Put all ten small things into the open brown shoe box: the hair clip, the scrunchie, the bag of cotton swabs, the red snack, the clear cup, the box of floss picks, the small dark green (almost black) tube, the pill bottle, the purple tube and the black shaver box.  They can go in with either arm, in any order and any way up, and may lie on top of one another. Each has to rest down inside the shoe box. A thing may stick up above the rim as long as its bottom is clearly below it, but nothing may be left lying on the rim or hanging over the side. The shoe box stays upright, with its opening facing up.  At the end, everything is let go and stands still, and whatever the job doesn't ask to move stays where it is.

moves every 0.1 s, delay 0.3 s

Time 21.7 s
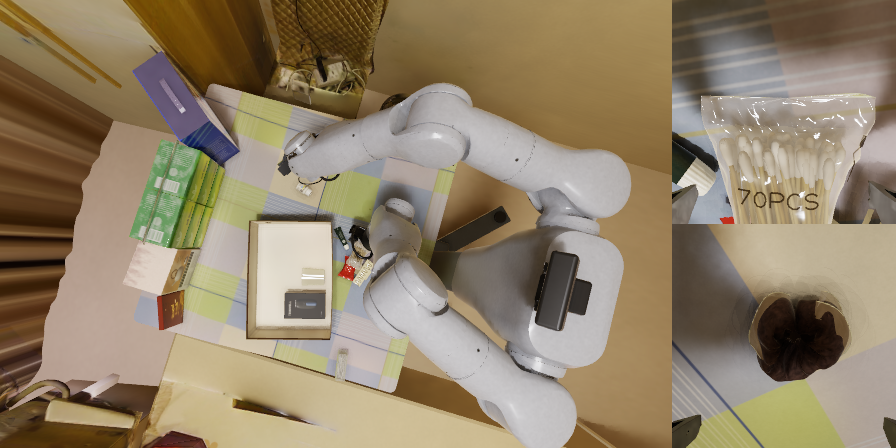C586 R470754319475593526427500431069e543642299 L519775247474593475587511452066e528645229

hold
hold
hold
L501501500500500500460
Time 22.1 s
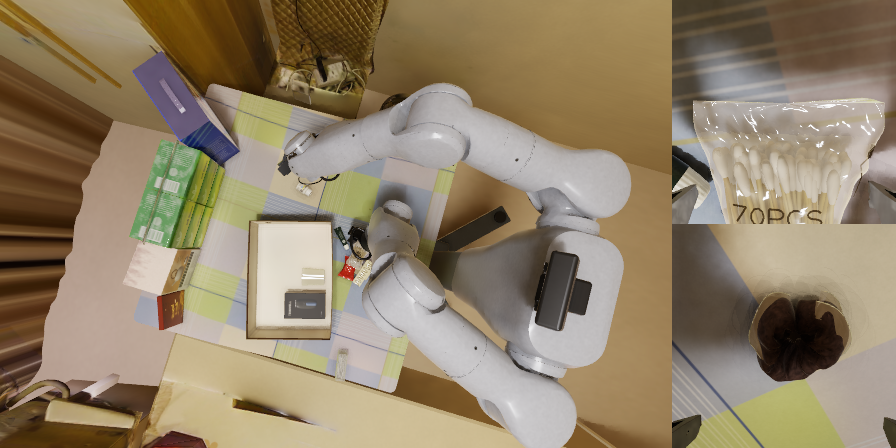C586 R470754319475593526427500431069e543642299 L518777246474593475587511452066e528647229

L501501500500500500460
L501501500500500500460
L500500500500500500460
L500500500500500500460
L500500500500500500460
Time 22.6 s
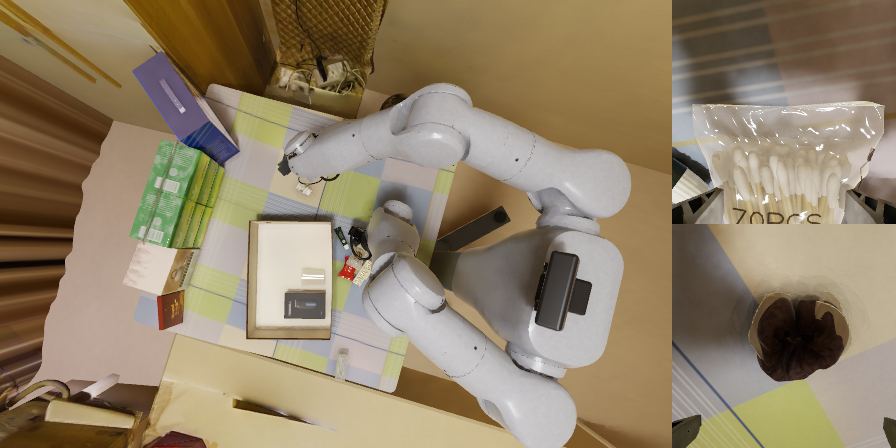C586 R470754319475593526427500431069e543642299 L518777246474593475587511452043e528647229

L500488500
L500476500
L496455499502498501490
L493441497505495501490
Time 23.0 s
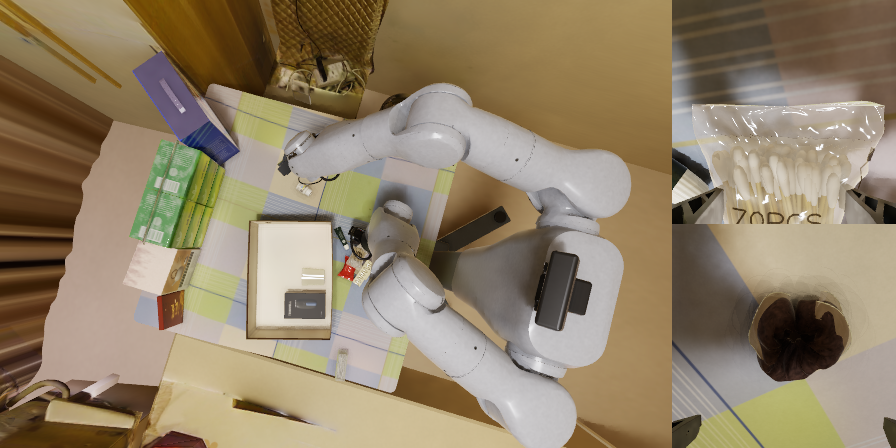C586 R470754319475593526427500431069e543642299 L519777246474593475587511452043e528645229

L482436489508493502490
L474437481509491502490
L463451469510489501490
L455464462511488501490
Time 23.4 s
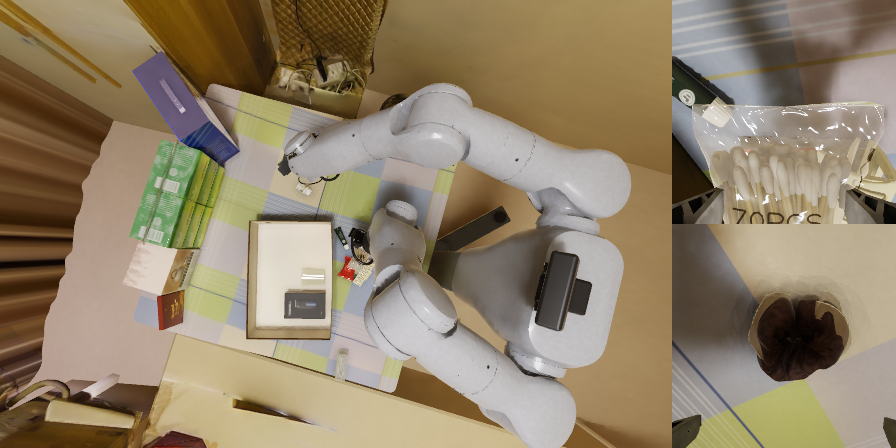C586 R470754319475593526427500431069e543642299 L518759245475594478589513456043e527630222

L451481452510486500490
L449492451511486500490
L450506449510486499490
L451515451509487499490
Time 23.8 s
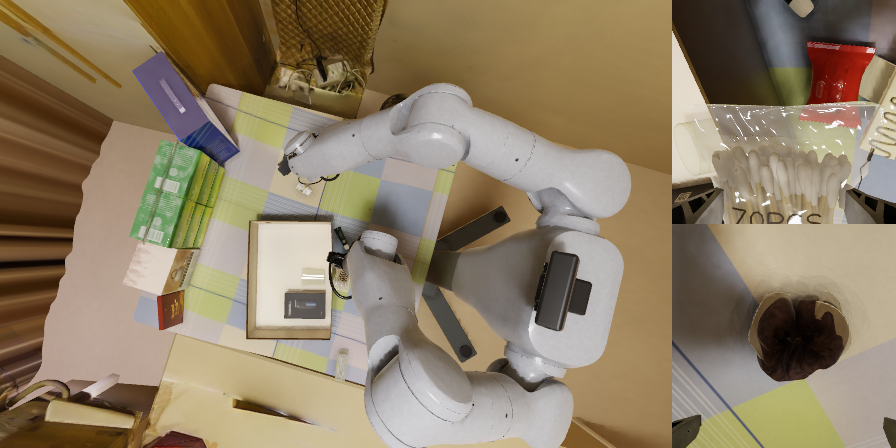C586 R470754319475593526427500431069e543642299 L503742232477597488594519472043e525614200

L460528458507490499490
L468536465505492499490
L480538475502495498490
L487536482500497499490
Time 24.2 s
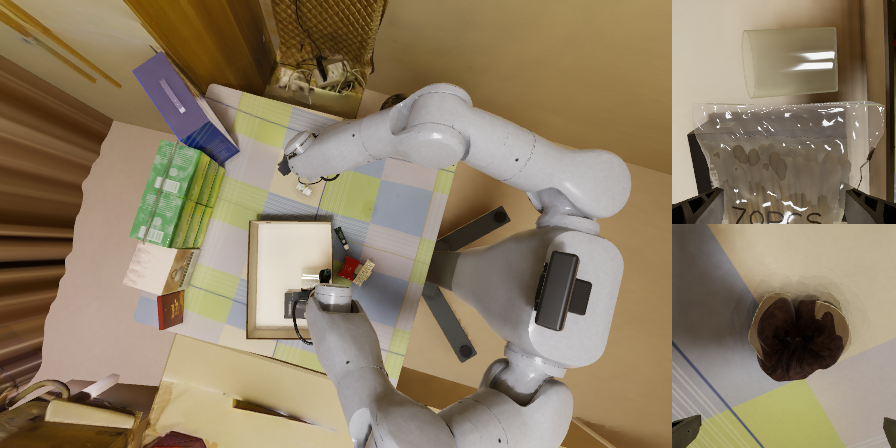C586 R470754319475593526427500431069e543642299 L483745214479598498597520490043e521616182

L493529490e489526495
L496523493e492521495
L497516498
L498513499
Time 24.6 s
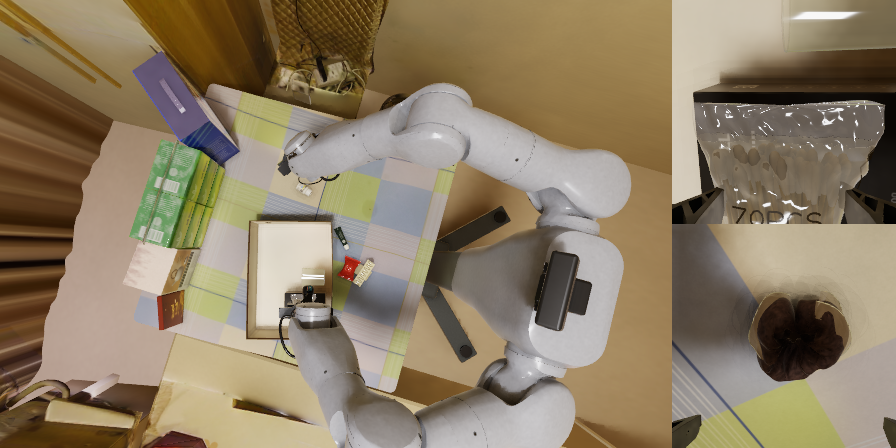C586 R470754319475593526427500431069e543642299 L475758206481598500598519497043e516627178

L498507500
L500503501
L499500501
hold
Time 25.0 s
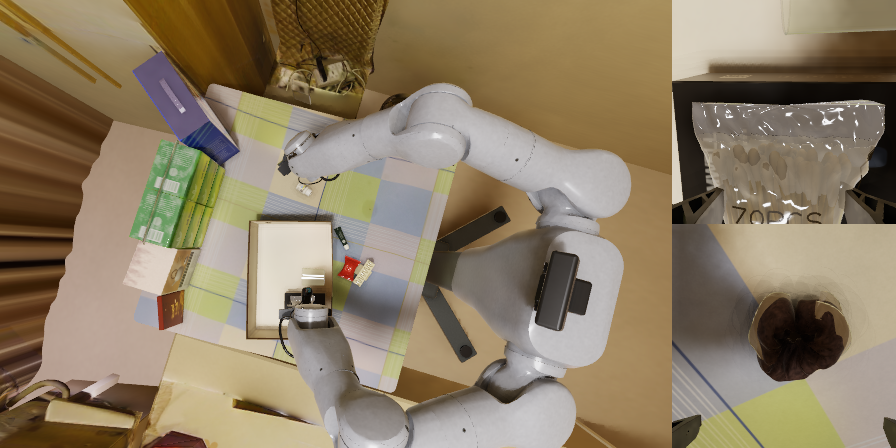C586 R470754319475593526427500431069e543642299 L474765203481598500598519498043e513633177

hold
R499513499499500500512 L500499501501500500514
R497526498499500500512 L500499501501500500511
R498539500500500499507 L500499500500500500509
R496543501
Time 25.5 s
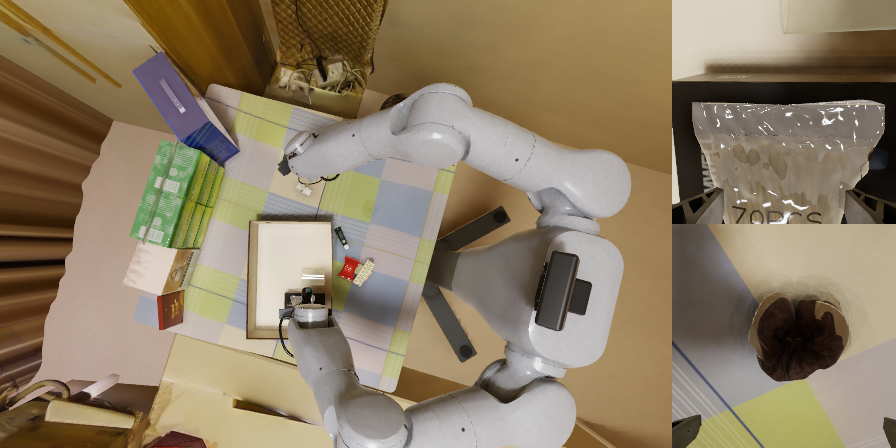C586 R469755319475593526427500431072e542643299 L474766204481598500598519497043e513634177

R497538504 L500489500
R497532505 L502480499
R497524504 L503465494
R499519502 L506454488501500500500
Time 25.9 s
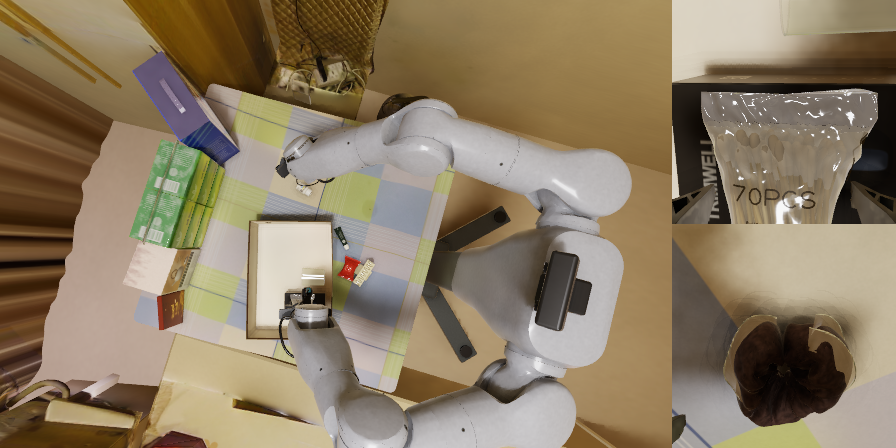C586 R467768320475593526427499432081e541656298 L474765204481598500598519497052e513633177

R499515502 L507449476502500500500
R499513502 L509451464503500499500
R500509501 L511463452503499499500
R502505499 L511473445503499500500
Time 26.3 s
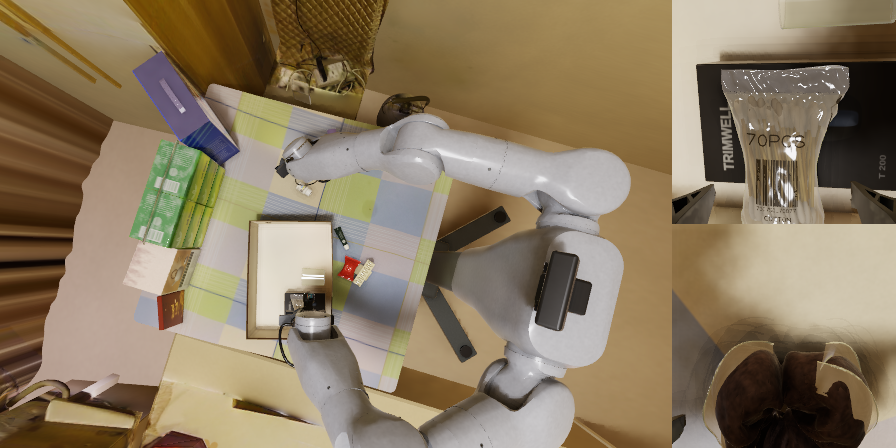C586 R465776322475593526427499432081e541667296 L476751201482598501598518496052e519622171

R501502499 L512486445e529491460
L511494448e524497465
L510499460
R502501498 L507500469
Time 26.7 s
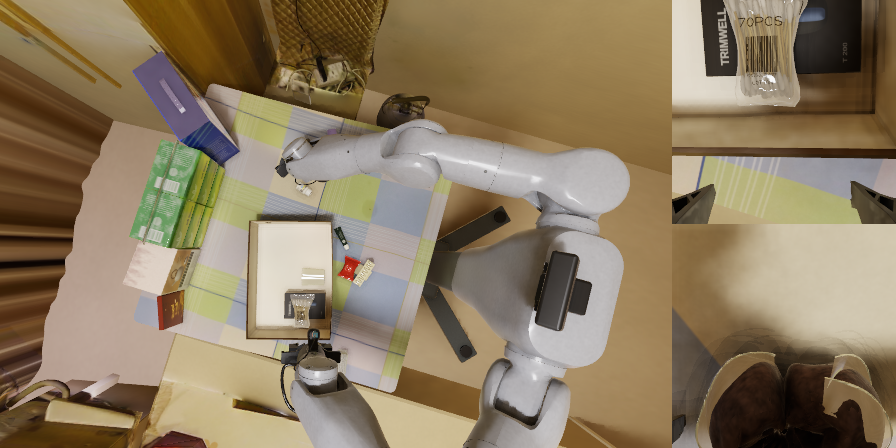C586 R465779322475593526427499432081e542672296 L481737181483598505598517496052e531611157

R501501499 L503500484
L501500494
hold
hold
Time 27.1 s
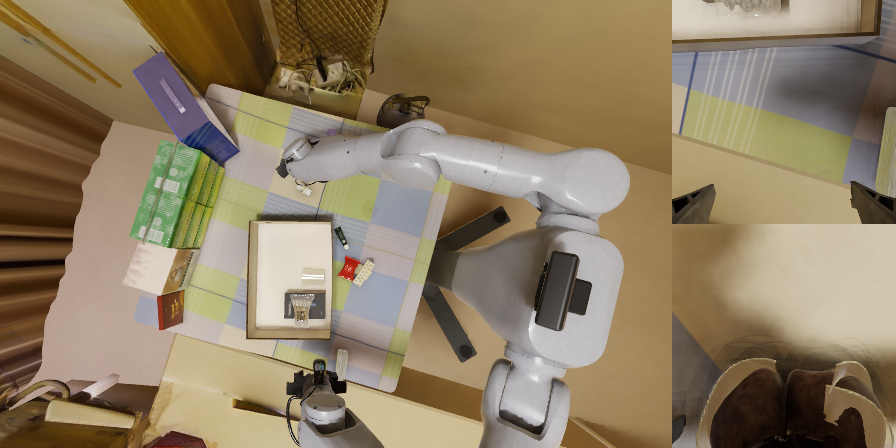C586 R465779322475593526427500431081e542672295 L484736167483598505598517497052e538610148

hold
hold
R501501499500500499460
R501501499500500499460
R499500500500500500460
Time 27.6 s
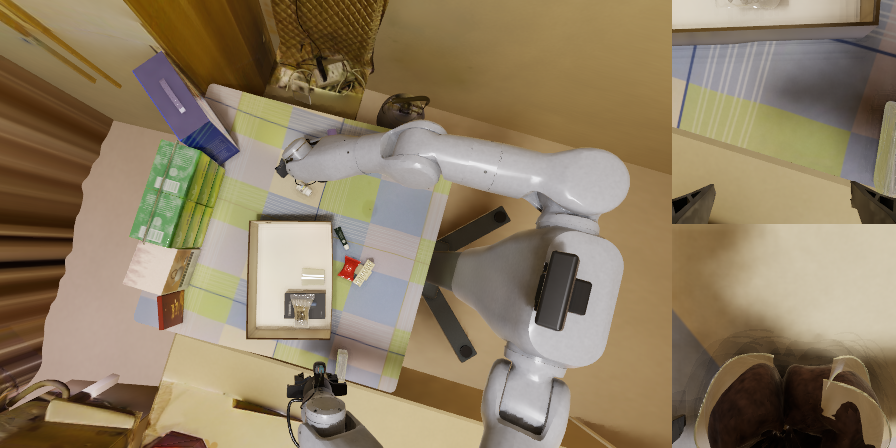C586 R465779322475593526427500431081e542672295 L484736166483598505598517497052e538610147

R499499500500500500460
R500499500500500500460
R500500500500500500460
R501488499
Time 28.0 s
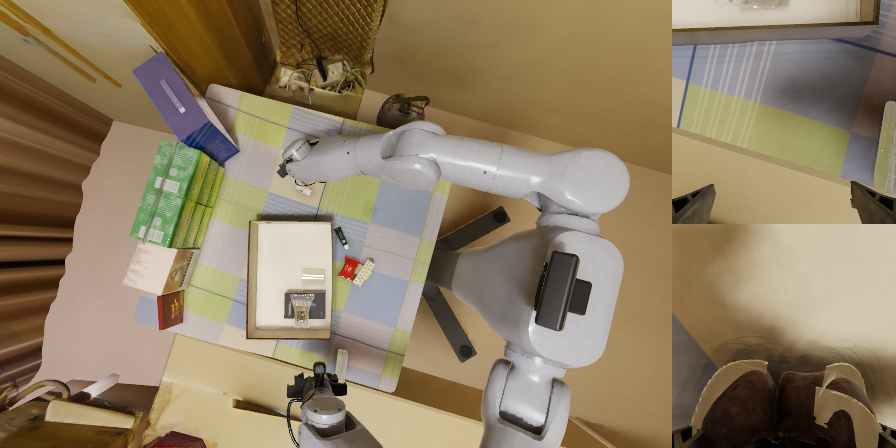C586 R465779322476593526427500431050e542672295 L484736166483598505598517497052e538610147

R502476498
R502455493499497501490
R503441488498495502490
R500436476497491503490
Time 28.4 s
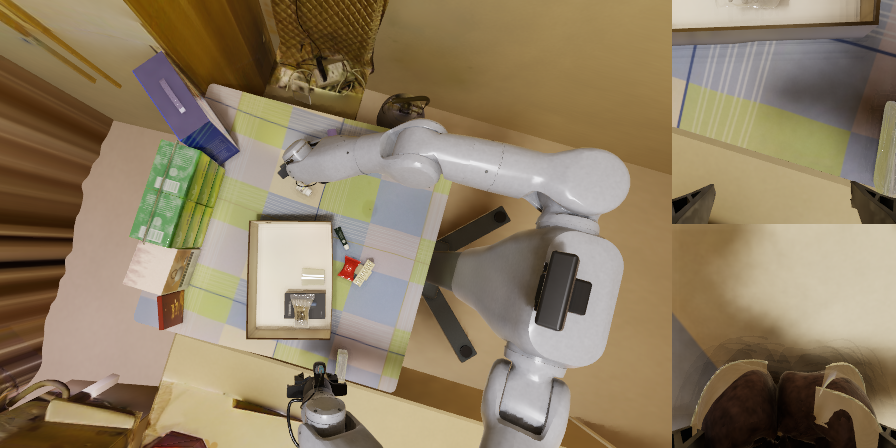C586 R466777321476594526427501431050e542667296 L484736166483598505598517497052e538610147

R497438464497489504490
R493452449497487505490
R490464440496485505490
R489481432496484505490e501485487
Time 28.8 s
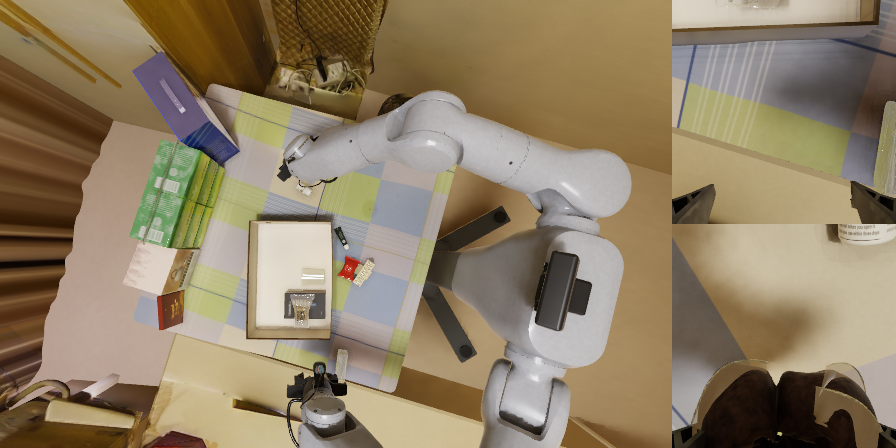C586 R467756313472594520434497425050e542644297 L484736166483598505598517497052e538610147

R486490431497483506490e498496485
R487498428496483506490
R487500430497483506490
R488501429498484507490
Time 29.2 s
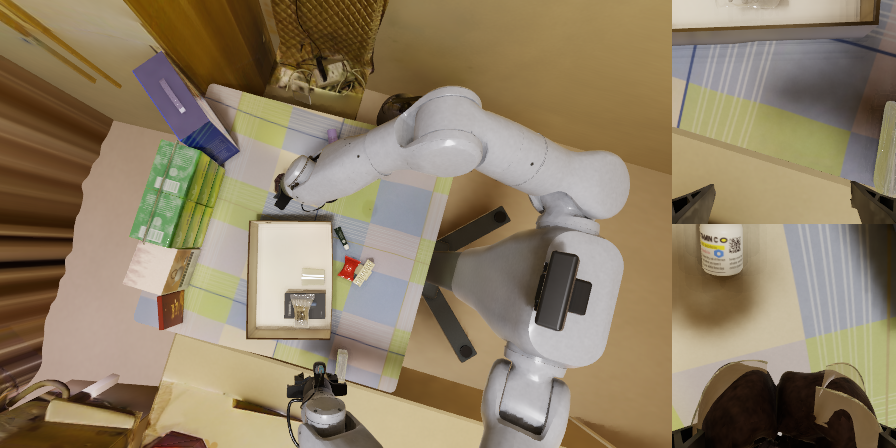C586 R464744293463592511449490414050e544632293 L484736166483598505598517497052e538610147

R487501429498484508490
R488507429499484508490
R488512430499486508490
R491526434499487506490e492541479
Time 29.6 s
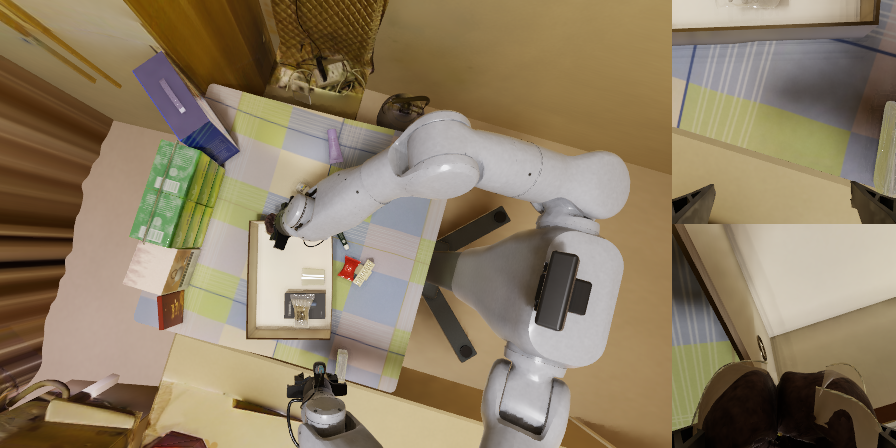C586 R457743261452588495475481405050e541634284 L484736166483598505598517497052e538610147

R492537440499488506490e493553481
R496547456498493504490
R499549466499494503490
R501544479500497501490
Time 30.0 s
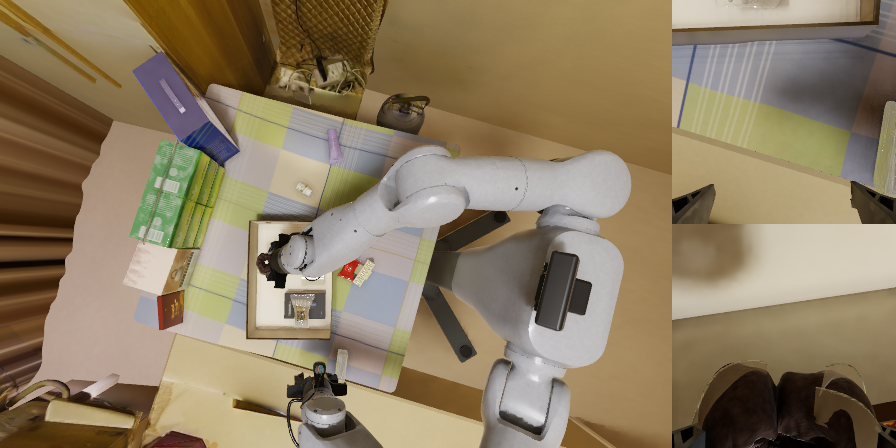C586 R450749235444581485497479402050e538645273 L484736166483598505598517497052e538610147

R503538485
R502528491e508536495
R502521494e507529499
R502517498
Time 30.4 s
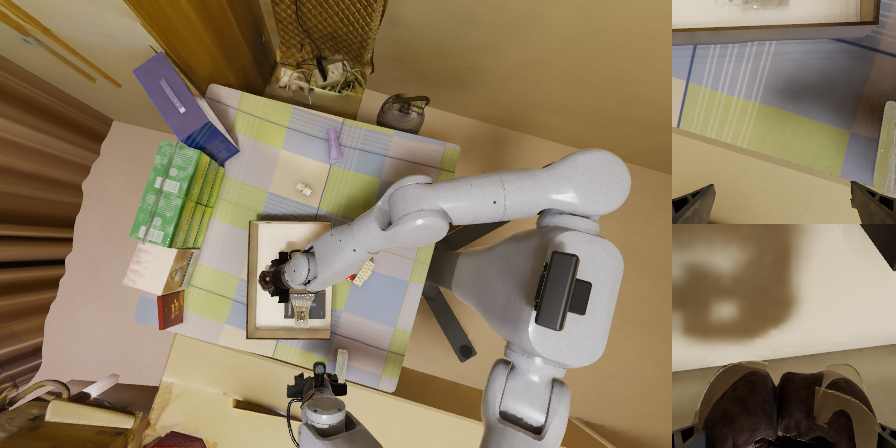C586 R449766224442579480504478402050e539665266 L484736166483598505598517497052e538610147

R501514500
R501508498
R501504498
hold
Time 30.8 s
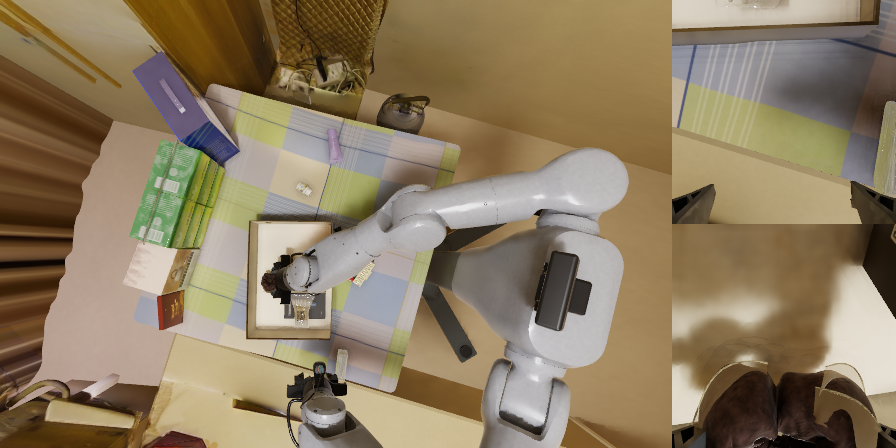C586 R449774222442579480504478402050e542676264 L484736166483598505598517497052e538610147

hold
hold
hold
R501500499500499500515
